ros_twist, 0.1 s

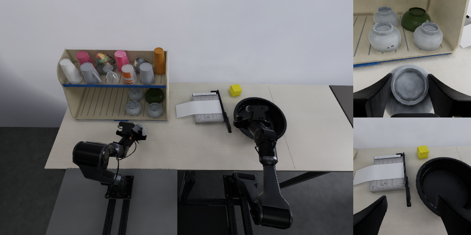R 261 -322 281, 76 -2 -65, -2 -100 0, 80. L 298 243 99, 81 -16 -56, -20 -98 0, 56. Camera -181 33 1017, 52 -2 -86, -1 -100 2

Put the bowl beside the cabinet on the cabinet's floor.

right_twist: {linear: {x: 0.000, y: 0.000, z: 0.000}, angular: {x: 0.00, y: 0.00, z: 0.00}}
right_gripper: {position: 0.081}
left_twist: {linear: {x: 0.042, y: 0.069, z: -0.005}, angular: {x: 0.06, y: 0.05, z: 0.22}}
left_gripper: {position: 0.014}
